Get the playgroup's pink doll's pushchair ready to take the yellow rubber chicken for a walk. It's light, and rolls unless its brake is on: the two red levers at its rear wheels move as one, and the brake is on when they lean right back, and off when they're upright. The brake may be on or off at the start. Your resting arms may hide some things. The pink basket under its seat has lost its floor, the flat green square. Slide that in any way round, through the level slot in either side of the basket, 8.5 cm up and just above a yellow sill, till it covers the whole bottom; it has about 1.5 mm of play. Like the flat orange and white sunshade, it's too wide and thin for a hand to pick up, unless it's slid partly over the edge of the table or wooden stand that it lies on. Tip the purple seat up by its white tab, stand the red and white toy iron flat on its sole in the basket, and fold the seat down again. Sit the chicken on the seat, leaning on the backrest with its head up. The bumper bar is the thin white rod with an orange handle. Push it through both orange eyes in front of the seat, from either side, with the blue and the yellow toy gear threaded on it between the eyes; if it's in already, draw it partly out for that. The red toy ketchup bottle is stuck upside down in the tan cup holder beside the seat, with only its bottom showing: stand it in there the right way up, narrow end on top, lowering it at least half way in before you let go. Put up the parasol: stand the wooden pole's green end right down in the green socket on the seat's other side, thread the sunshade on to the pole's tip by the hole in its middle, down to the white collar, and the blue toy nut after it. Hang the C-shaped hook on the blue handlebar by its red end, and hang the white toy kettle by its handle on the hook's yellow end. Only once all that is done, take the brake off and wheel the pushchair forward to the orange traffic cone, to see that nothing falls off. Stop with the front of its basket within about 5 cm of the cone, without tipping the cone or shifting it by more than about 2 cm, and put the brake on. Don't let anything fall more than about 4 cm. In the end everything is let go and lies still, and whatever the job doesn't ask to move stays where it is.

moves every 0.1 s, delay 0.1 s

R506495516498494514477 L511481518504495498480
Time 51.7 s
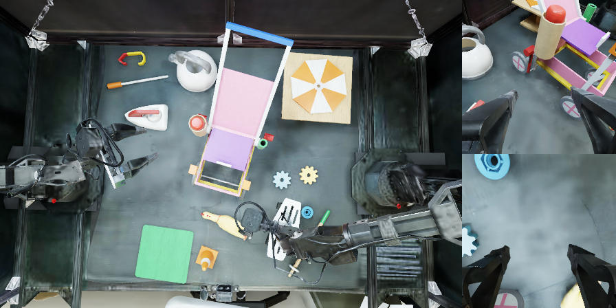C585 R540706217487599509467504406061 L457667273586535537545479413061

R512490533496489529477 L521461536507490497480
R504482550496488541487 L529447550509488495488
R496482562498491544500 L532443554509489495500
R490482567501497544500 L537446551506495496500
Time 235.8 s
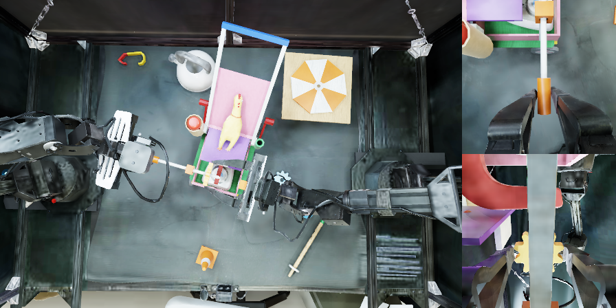C585 R493666250404497527473499404055 L462660262550586488475500403014

hold
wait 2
R504481498500499501500
R507461495 L501499500
R520456485508495497500
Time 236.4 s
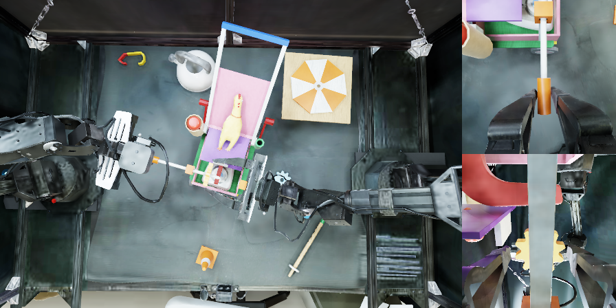C585 R493664250404497527473500404059 L462660262549586488475500403014

R531463473516491492500
R544488462525484488500
R552509457529480485500
R556534463529479485500
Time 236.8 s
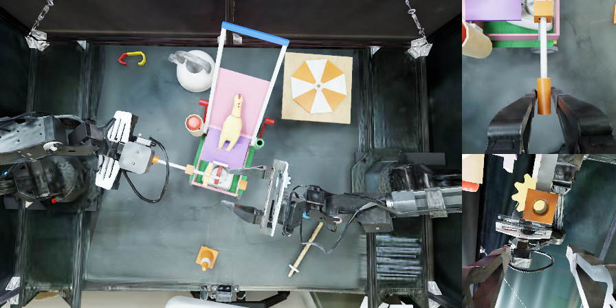C585 R505653243401502515486524404059 L462660261549586487475500403014

R556550468526479486500
R547566479520481481500
R539573486515482475500
R519563495510486467500
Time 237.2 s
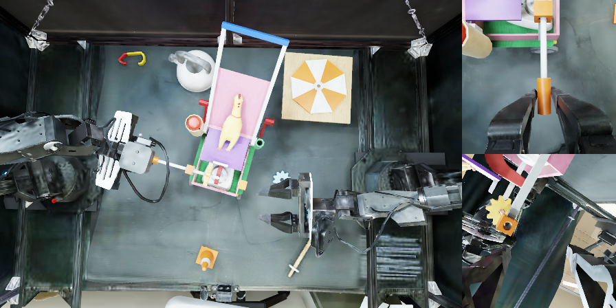C585 R523668234402519492517550415059 L462660261549586487475500403014

R503551504509491461500
R499540508508492458500
R502534508506492457500
R514536511503493457500
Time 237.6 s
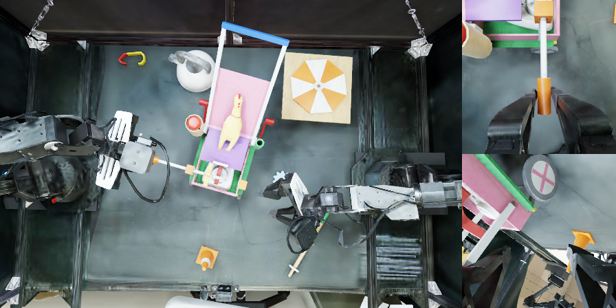C585 R527683235423561484550545426059 L462660261549586487475500403014

R523538515504495457500
R532541524507497457500
R539543529509499457500
R538541531510501462500
